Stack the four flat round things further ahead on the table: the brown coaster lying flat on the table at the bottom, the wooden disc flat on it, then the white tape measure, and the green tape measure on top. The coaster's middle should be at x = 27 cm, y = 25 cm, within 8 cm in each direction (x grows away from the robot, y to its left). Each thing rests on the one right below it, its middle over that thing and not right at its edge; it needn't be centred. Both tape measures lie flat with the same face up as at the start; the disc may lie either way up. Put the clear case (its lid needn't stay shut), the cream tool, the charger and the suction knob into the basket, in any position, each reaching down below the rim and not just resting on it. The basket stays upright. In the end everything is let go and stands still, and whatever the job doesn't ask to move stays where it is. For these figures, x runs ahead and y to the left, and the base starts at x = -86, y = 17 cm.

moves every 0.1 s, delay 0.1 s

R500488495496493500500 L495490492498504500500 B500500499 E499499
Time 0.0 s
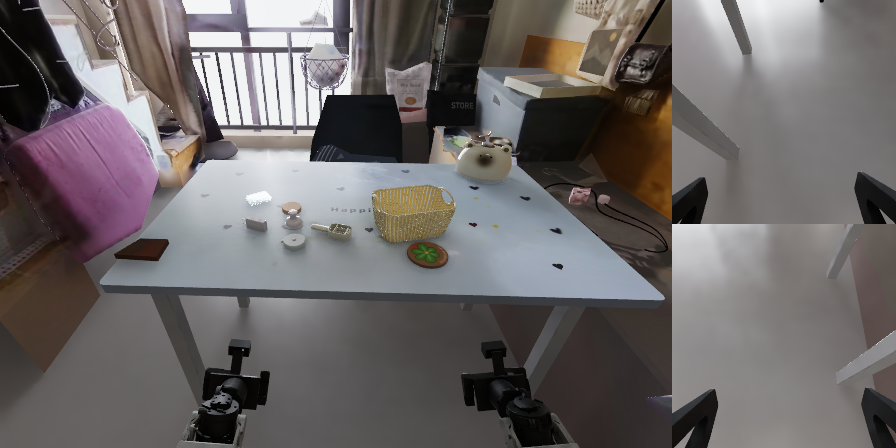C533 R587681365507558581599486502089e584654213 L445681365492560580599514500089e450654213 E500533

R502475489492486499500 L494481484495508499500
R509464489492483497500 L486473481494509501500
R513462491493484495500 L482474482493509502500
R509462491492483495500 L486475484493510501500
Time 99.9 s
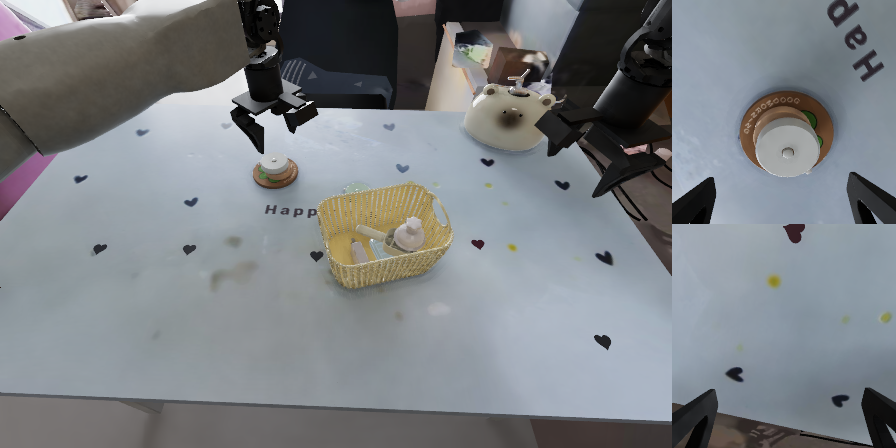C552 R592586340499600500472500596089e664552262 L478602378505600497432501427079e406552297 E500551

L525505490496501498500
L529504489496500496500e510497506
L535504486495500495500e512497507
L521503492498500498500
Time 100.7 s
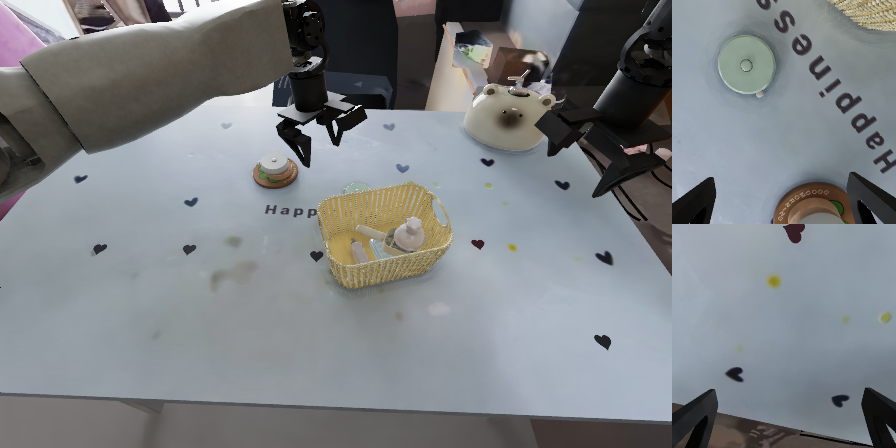C552 R592586340499600500472500596089e664552262 L500603370515598486432500427079e414553301 E500551

L521506491497501498500
L521505491497500498500e509498505
L521504492497500497500e508498504
L517502494498500498500
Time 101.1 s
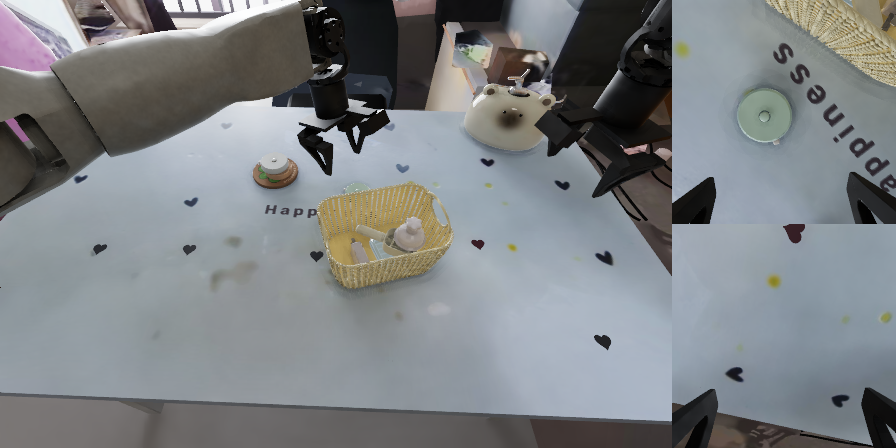C552 R592586340499600500472500596089e664552262 L508607366518596481431499428079e418554303 E500551

L515499496
L512499496499500498500
L509501496
L506501498
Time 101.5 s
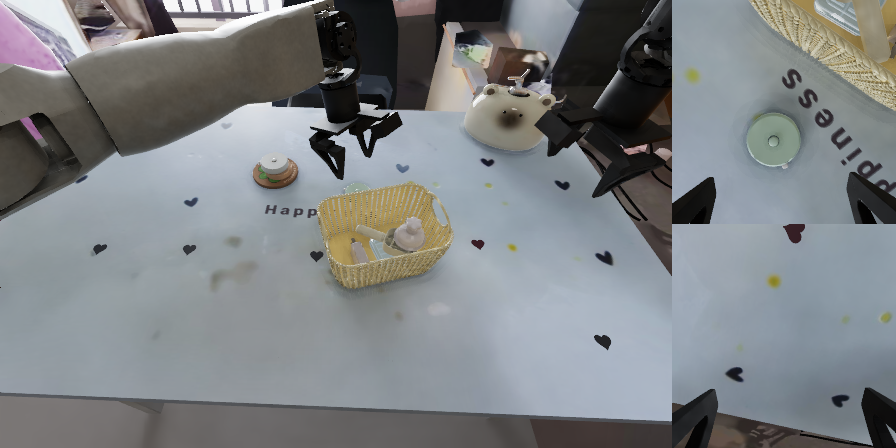C552 R592586340499600500472500596089e664552262 L512605365521596480431500428079e420554304 E500551

L503505499
L502508499
L501510500
L501510500
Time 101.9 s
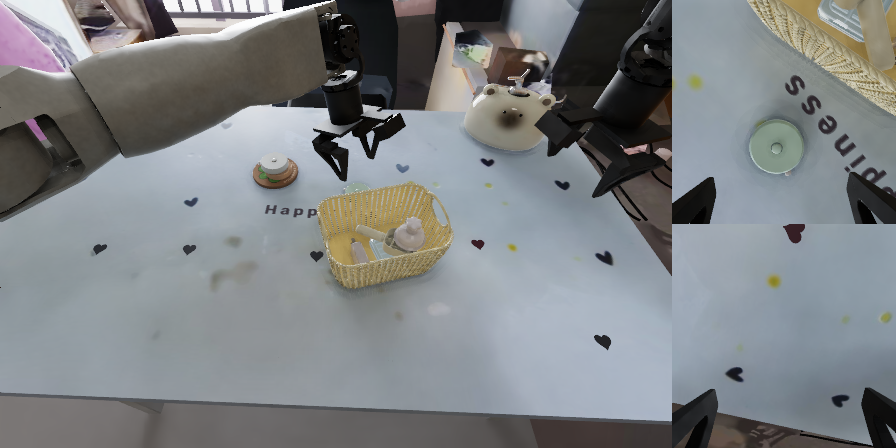C552 R592586340499600500472500596089e664552262 L513607364521596480431500428079e420554304 E500551

L501506500
L501504500
L500502500
hold
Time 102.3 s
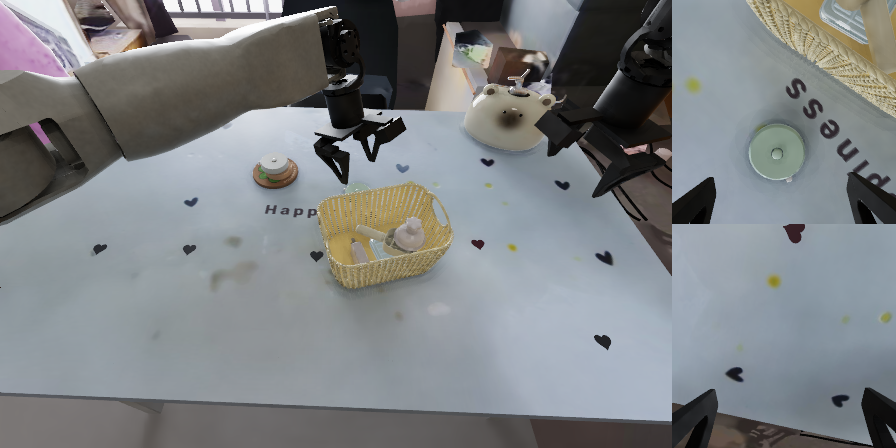C552 R592586340499600500472500596089e664552262 L514608364521596480431500428079e420556304 E500551

hold
L500502501
L500502501
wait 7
L501512500
L502523501
L501532500
L500533499
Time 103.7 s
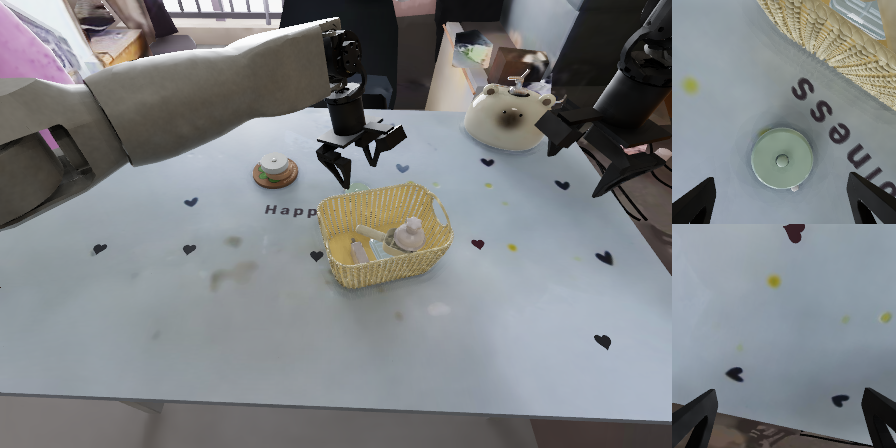C552 R592586340499600500472500596089e664552262 L515615365521596480431501428079e421558304 E500551

L500523499
L500513500
L500507501
L500504501e502509499
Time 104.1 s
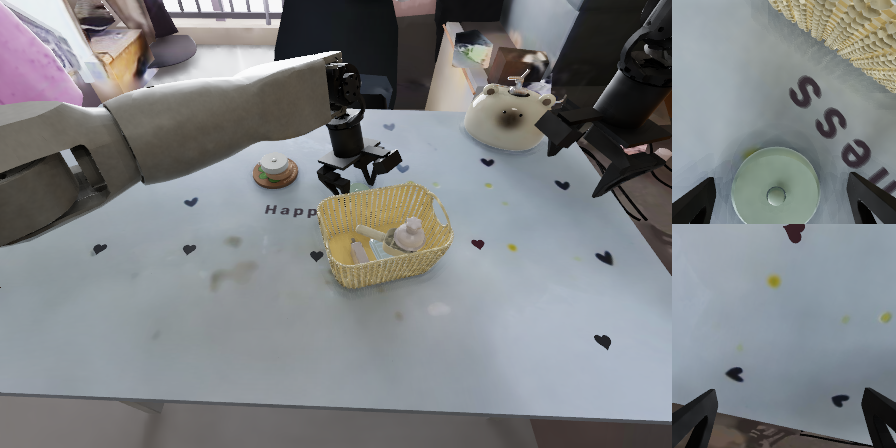C552 R592586340499600500472500596089e664552262 L514623364521596479431499428079e422562304 E500551

L500502501e501509499
L500504499
L498504499499500500460
L498502500499500500460
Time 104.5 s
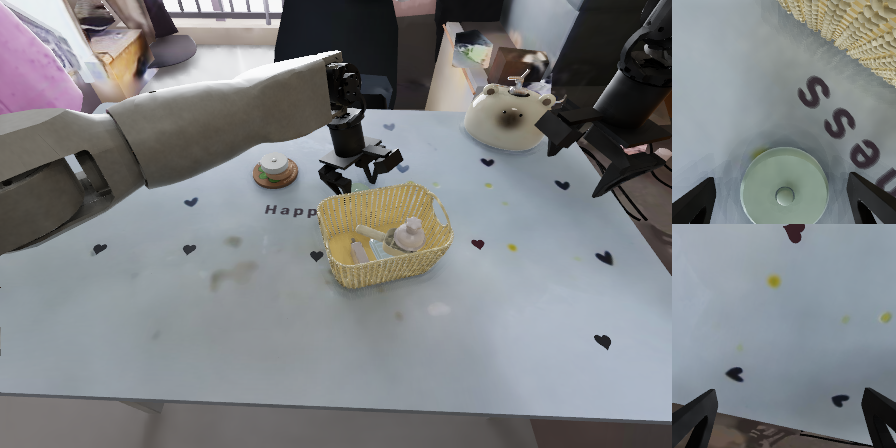C552 R592586340499600500472500596089e664552262 L515623364522596480431501428065e422564304 E500551

L499500501499500500463
L499499501500500500482
L500499500500500500482
L500499500500500500482
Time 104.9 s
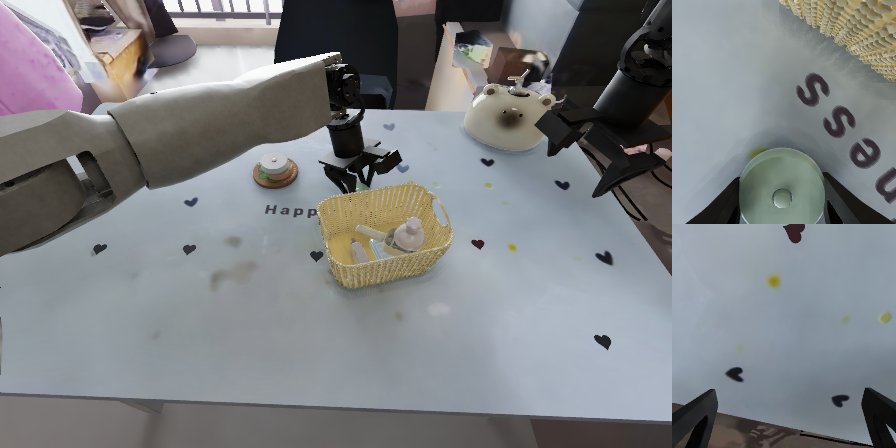C552 R592586340499600500472500596089e664552262 L515623365522596480431500428047e422563304 E500551

L499493500
L499487500
L499468501
L500450501
L502458503
L500478505
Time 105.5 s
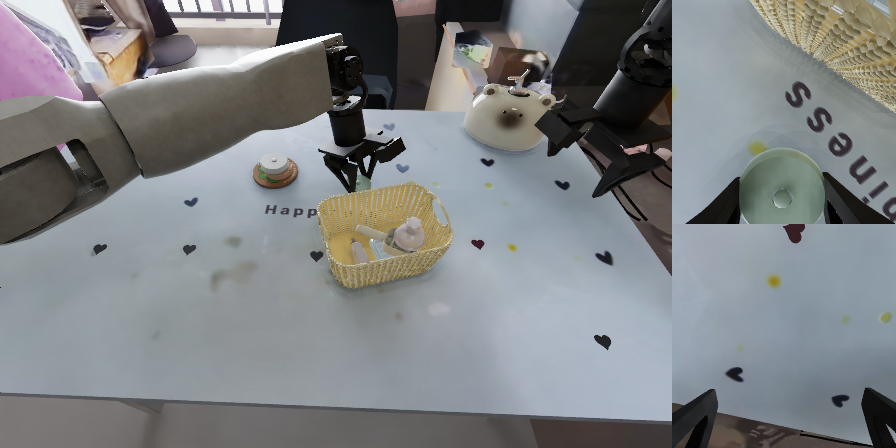C552 R592586340499600500472500596089e664552262 L515610365521596480430500428047e422560304 E500551

L498496501
L497507497
L498503499
hold
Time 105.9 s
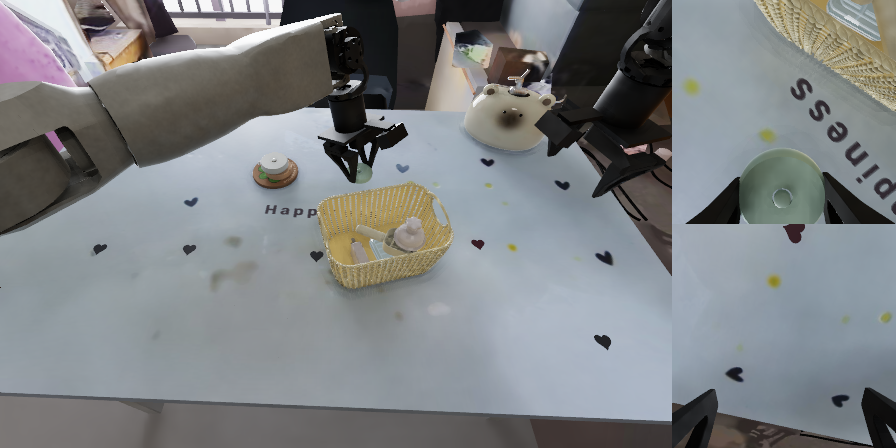C552 R592586340499600500472500596089e664552262 L515611364520596480430499428047e422558304 E500551

L500498500
L500497500
L500497500
L500498500
L500497500
L500497500
L500498500
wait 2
L487493505500499500490
L475486510
L470484512500498500490
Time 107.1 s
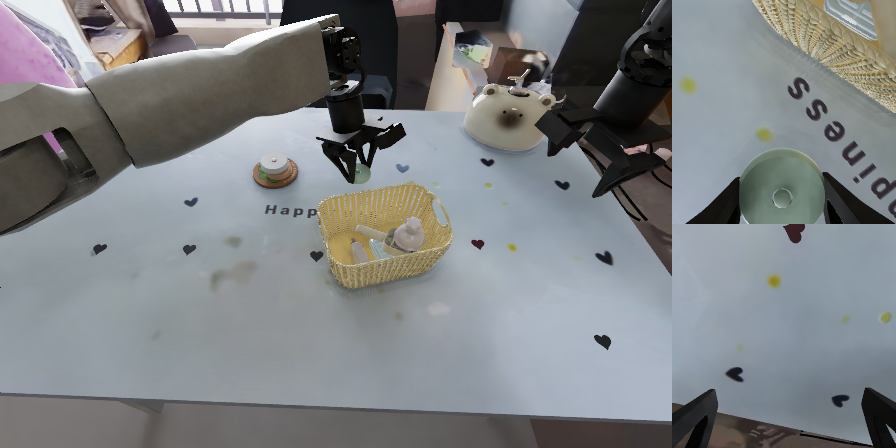C552 R592586340499600500472500596089e664552262 L511609365521595479430499428047e420557304 E500551

L468484514
L466487514501498500490e485485493
L468491513500497500490e486486494
L466491515
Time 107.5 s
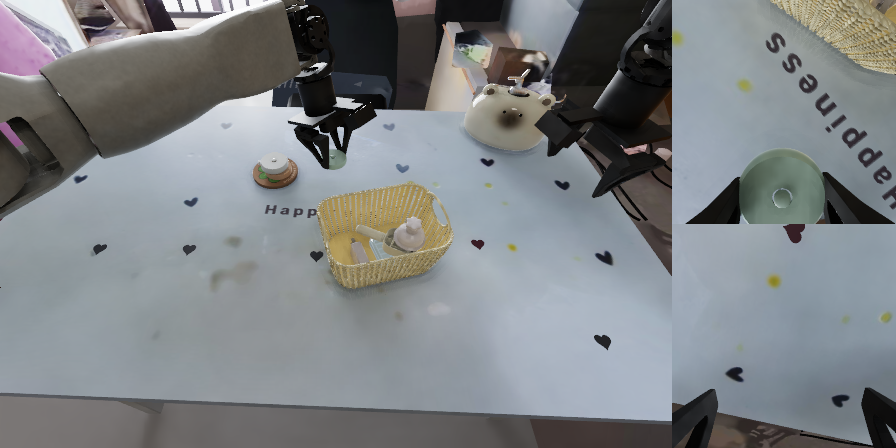C552 R592586340499600500472500596089e664552262 L499604369521595479433499426047e414554301 E500551

L466493515501498500490
L468496513
L466499513500498500490
L465501514
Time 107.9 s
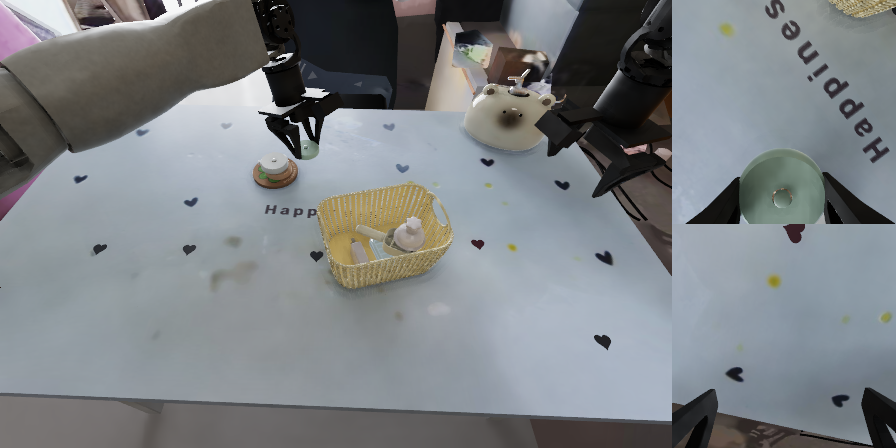C552 R592586340499600500472500596089e664552262 L487603374522595480434499425047e410553299 E500551

L467502513500498500490
L471512511
L475523509500498501490
L481523506
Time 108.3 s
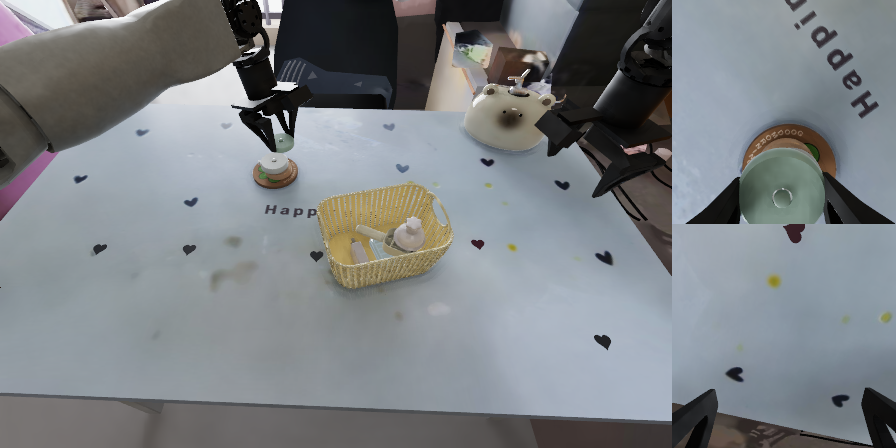C552 R592586340499600500472500596089e664552262 L475604379523595481436501423047e407553297 E500551

L489522502
L497518501
L499513501
L499509501
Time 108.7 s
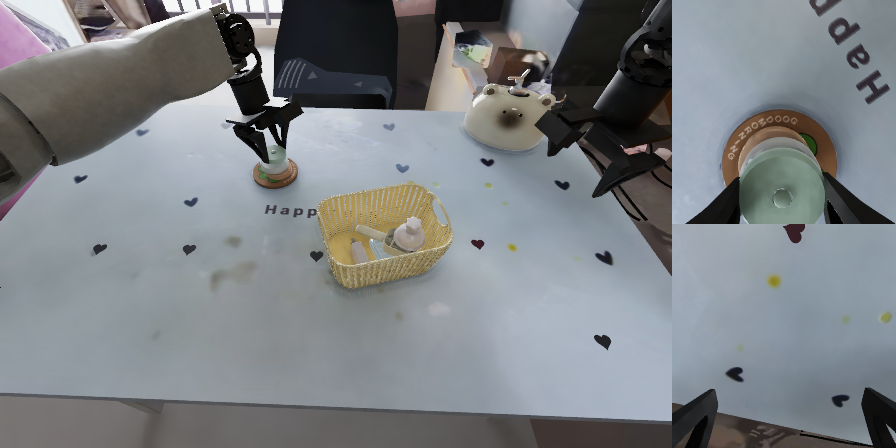C552 R592586340499600500472500596089e664552262 L472612380523595481437499423047e406556296 E500551

L499505501500500500528
L499503500500500500528
L499502500500500500522
L500502500500500500505
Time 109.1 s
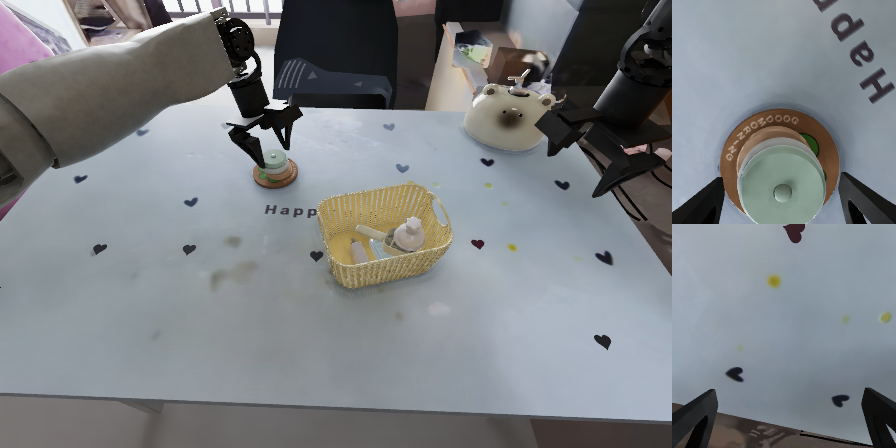C552 R592586340499600500472500596089e664552262 L472613380523595481437499423073e406556296 E500551

L500503500
L500503500
L500503500
L500496500
L499489500
L500468501
L500448501
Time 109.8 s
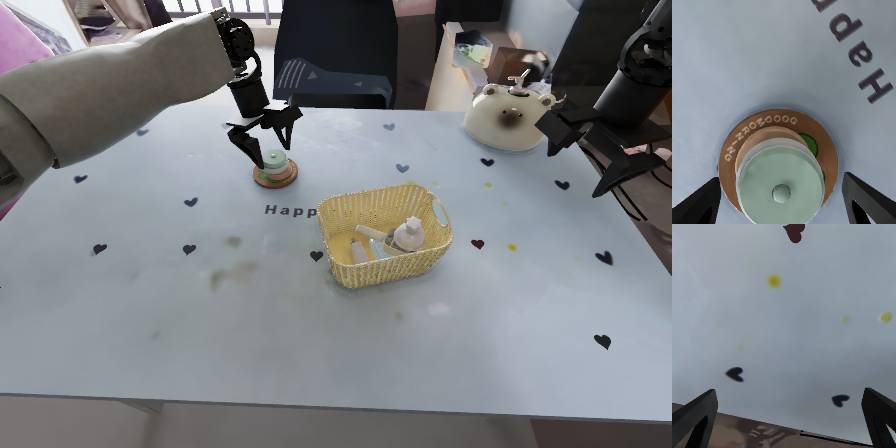C552 R592586340499600500472500596089e664552262 L472611379522595479437497423073e406554296 E500551

L502433504
L501431504
L500460502
L500486502e500489500
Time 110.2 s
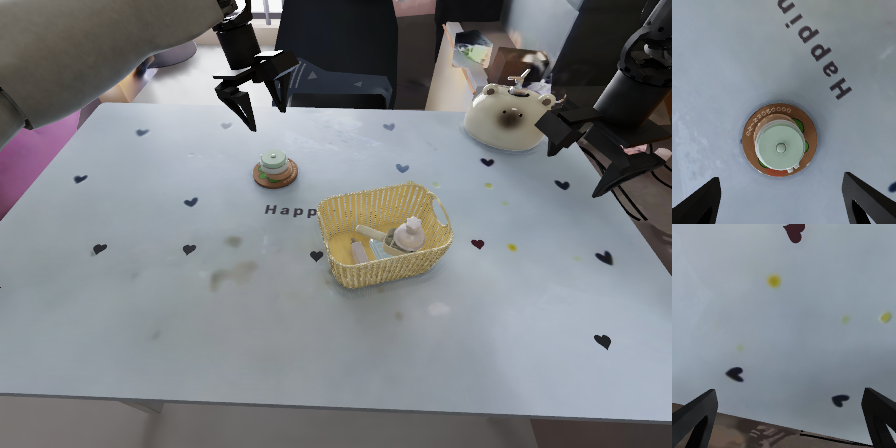C552 R592586340499600500472500596089e664552262 L472585380523596482436501423073e406547297 E500551

L499503500
L499505499
hold
hold
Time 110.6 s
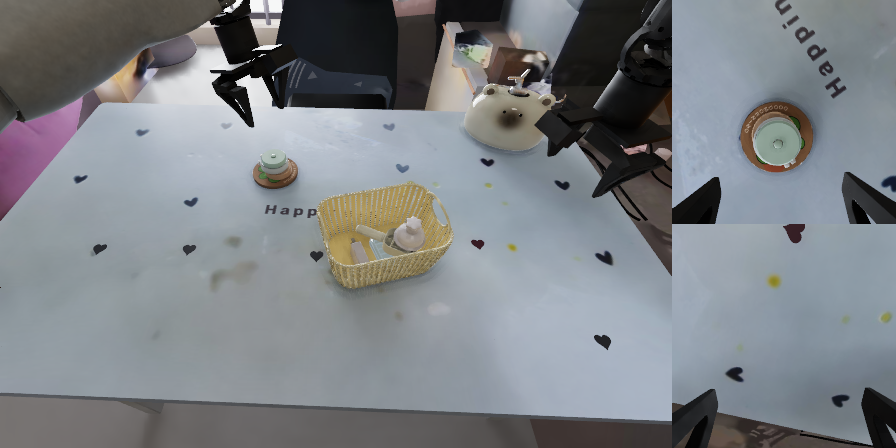C552 R592586340499600500472500596089e664552262 L472588379522595480437499423073e406545297 E500551

hold
hold
hold
hold
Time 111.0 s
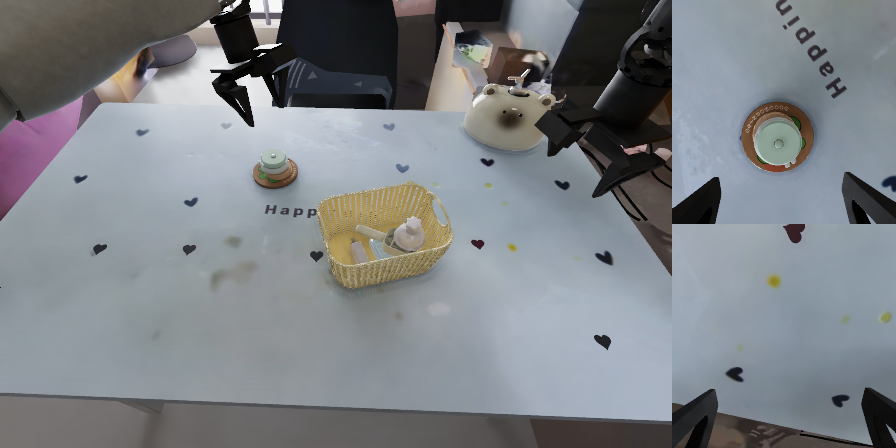C552 R592586340499600500472500596089e664552262 L472588380522595480437499423073e406545297 E500551

hold
hold
hold
hold
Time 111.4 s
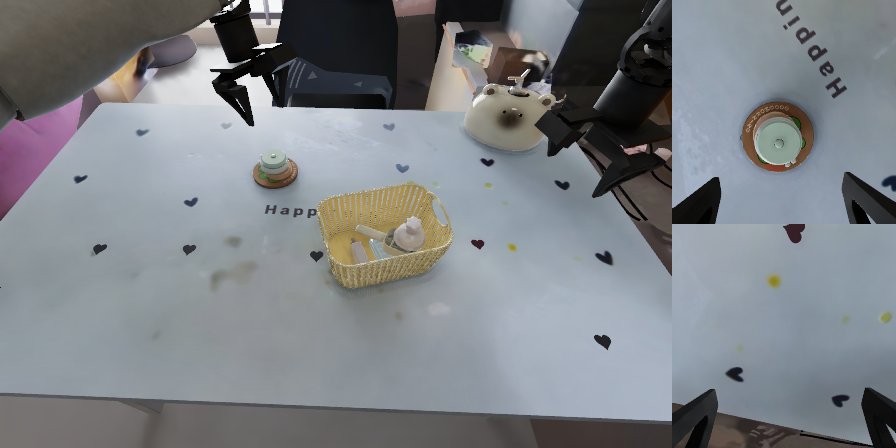C552 R592586340499600500472500596089e664552262 L472588380522595480437499423073e406545297 E500551

hold
hold
hold
hold
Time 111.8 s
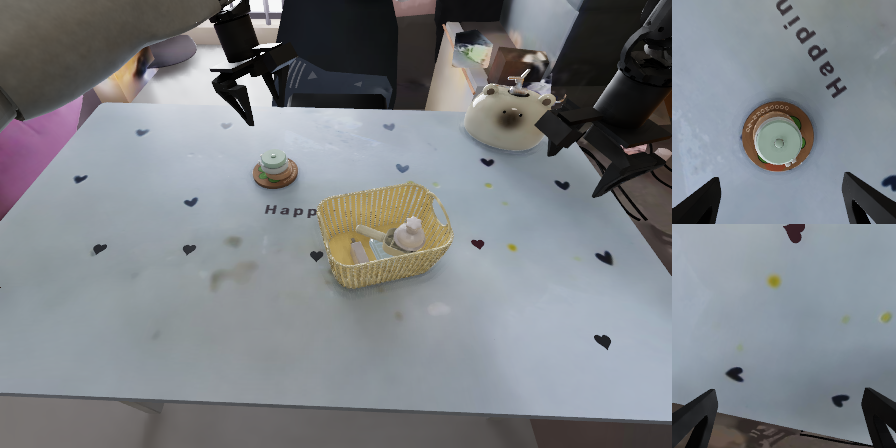C552 R592586340499600500472500596089e664552262 L472588380522595480437499423073e406545297 E500551

done
